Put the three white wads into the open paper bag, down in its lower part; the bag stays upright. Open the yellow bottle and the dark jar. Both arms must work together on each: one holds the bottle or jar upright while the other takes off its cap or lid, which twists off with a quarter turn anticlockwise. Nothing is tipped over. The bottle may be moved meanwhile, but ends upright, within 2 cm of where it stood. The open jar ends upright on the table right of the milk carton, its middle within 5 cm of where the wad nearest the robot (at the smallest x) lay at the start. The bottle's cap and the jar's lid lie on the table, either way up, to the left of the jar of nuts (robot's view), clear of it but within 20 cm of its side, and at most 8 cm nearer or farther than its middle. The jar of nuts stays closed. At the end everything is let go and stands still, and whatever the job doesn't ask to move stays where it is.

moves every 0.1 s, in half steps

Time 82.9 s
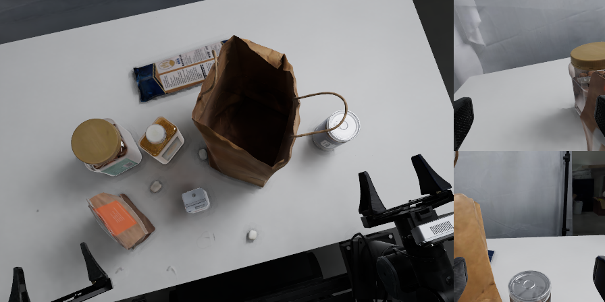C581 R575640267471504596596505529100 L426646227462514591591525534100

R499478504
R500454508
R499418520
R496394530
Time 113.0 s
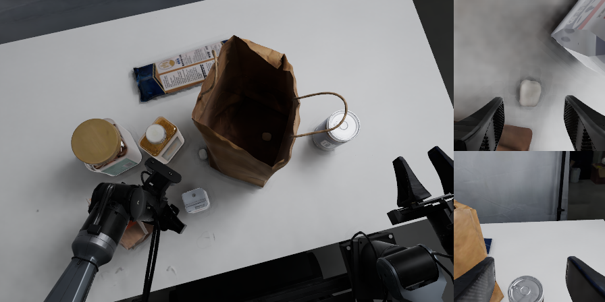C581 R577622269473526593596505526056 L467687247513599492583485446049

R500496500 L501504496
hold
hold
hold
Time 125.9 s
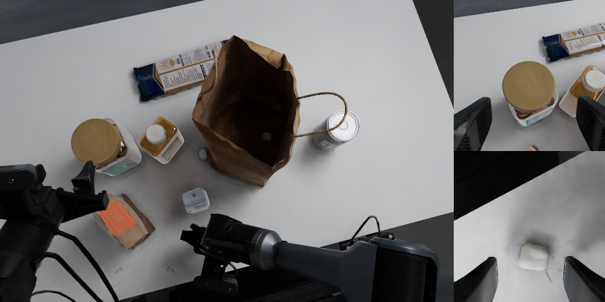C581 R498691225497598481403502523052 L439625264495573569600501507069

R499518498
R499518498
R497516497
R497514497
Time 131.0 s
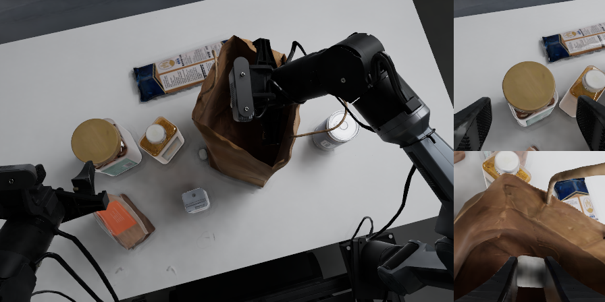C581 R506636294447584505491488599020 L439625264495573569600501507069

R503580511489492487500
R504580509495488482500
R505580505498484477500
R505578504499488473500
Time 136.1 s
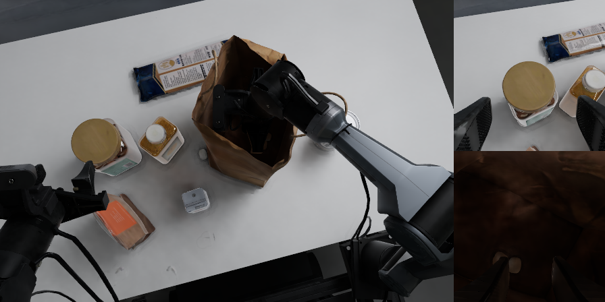C581 R515667295491599507502494600034 L439625264495573569600501507069

R454456500491466539500
R457454497496466538500
R468446495501468535500
R478432496505472535500
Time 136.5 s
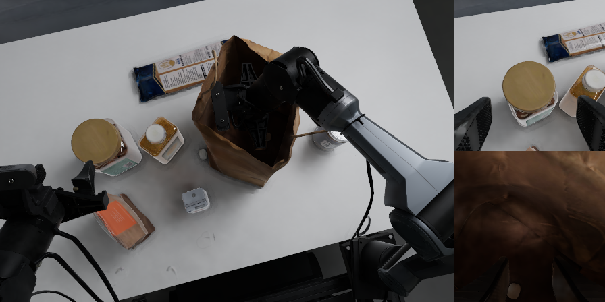C581 R507661294469595497483498599034 L439625264495573569600501507069

R489414503507490535500
R495406511506506537500
R497402510506516533500
R498404506507516529500
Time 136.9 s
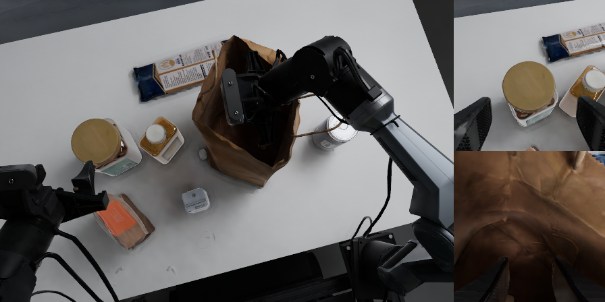C581 R506647294454589499485493599034 L439625264495573569600501507069

R500404500510514524500
R502400499513514522500
R503404497513512520500
R508404492517512515500
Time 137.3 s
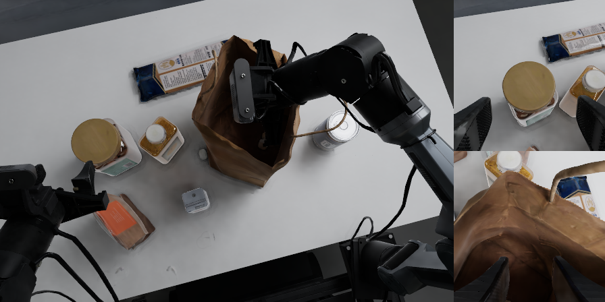C581 R506635293446584506491487599034 L439625264495573569600501507069

R516406488522514512500
R515428492518512509500
R518430488525516507500
R522430487531520506500
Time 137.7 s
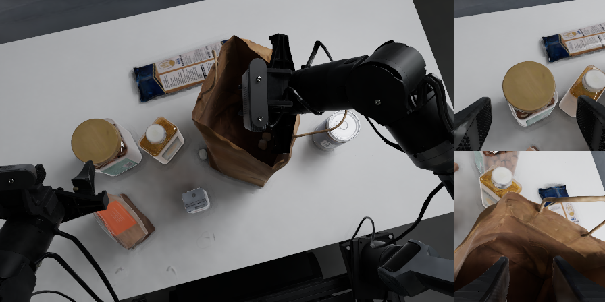C581 R508623291443581517498478598034 L439625264495573569600501507069

R524432490541524509500
R522436494544524512500
R519450499546522515508
R516460500547518517508
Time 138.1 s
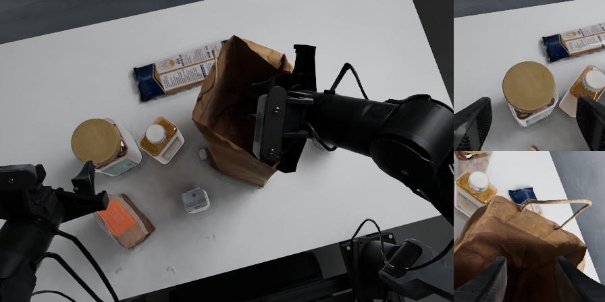C581 R513613287444572542511456589039 L439625264495573569600501507069

R511470497546514521511
R509476496546510523508
R505480491543504524511
R500484485541498526508
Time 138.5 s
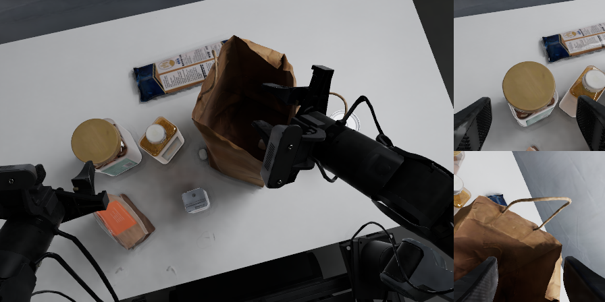C581 R515613286442558558519441578052 L439625264495573569600501507069

R497486474536490526511
R493488465533484530508
R488492453531478531513 L505504504500506500500
R486496444527472530509 L512506509498512501500
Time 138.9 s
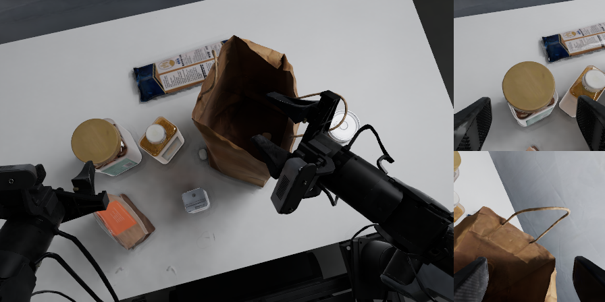C581 R515615280431538562524430568069 L439625264495573569600501506069

R484500436523468529511 L521510516493522502500
R485502432517466528508 L525516523491528502500
R487508426512464526511 L529522524489532503500
R488512422508462525508 L531528523487534503500
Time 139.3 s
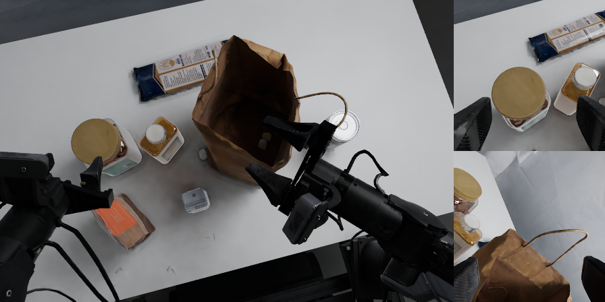C581 R513617272420525554522428566081 L442626267502573568600503493069

R485520417502458521511 L532530521487534503500
R486526415499456520508 L530530521487536503500
R487534418493458517511 L530530521487536501500
R491538419489460516507 L530530519487536501500
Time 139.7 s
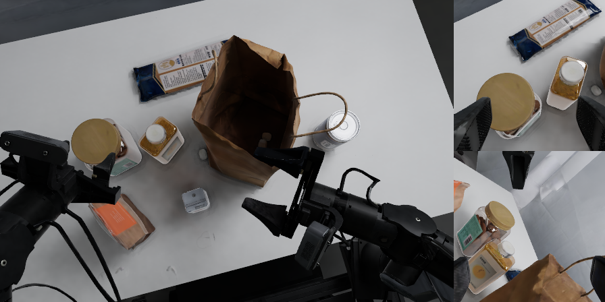C581 R511624258407517532512431571097 L447630271514577562596505472069

R496544424486462513500 L531530517489538501500
R499552427483464510500 L529530516489538501500
R503560435476466504500 L529532516490538499500
R506568439473470501500 L529532516490538499500
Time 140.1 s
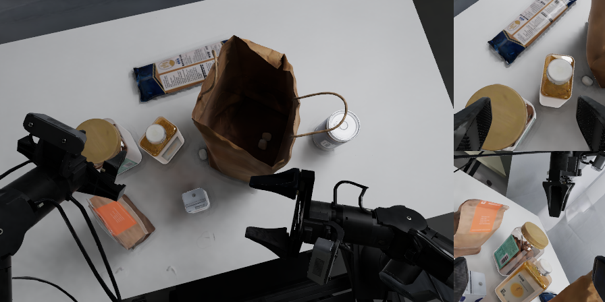C581 R511632247402515513501438579098 L450633275524580555588505453069

R509574451468474495500 L529534514490538499500
R512578456465478492500 L528534512492538500500
R516578463461482489500 L528536512492538498500
R518580465460486487500 L528536512492538498500
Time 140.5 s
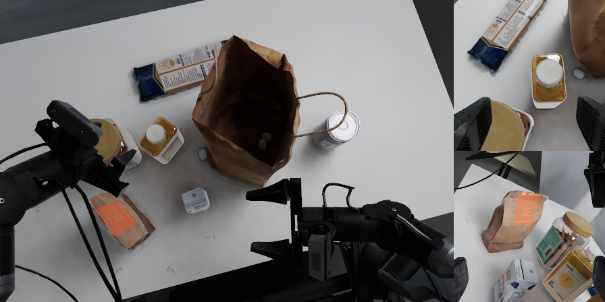C581 R513646241403524500489455589098 L454638278534581548577505437069

R521580470459488485500 L530538512493536496500
R522576473459490485500 L528538510493534496500
R516548478469494492500 L522528504493524496500
R516540478471494492500 L520524501495520496500
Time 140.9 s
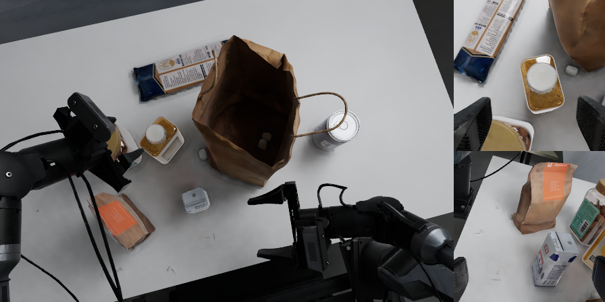C581 R516657238406532491482473595098 L457642280540582541567504426069

R516536479473496493500 L520524501495518496500
R513530483477496494500 L518520501495516496500
R513526483478496496500 L519522499495514496500
R513522483480498497500 L521520498495512495500
